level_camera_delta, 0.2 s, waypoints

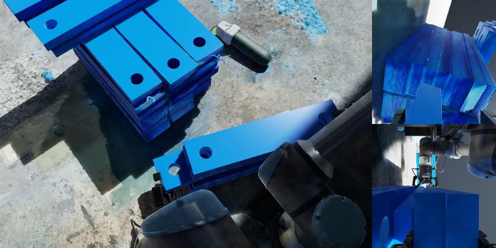R 481 917 438, -95 -5 -31, 5 -100 2, 69. L -76 951 257, -22 1 98, -29 -96 -5, 88. Camera 1100, 0 91 42, 100 0 0

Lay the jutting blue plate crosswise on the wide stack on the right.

R478499493501500499459 L501500500500501500500
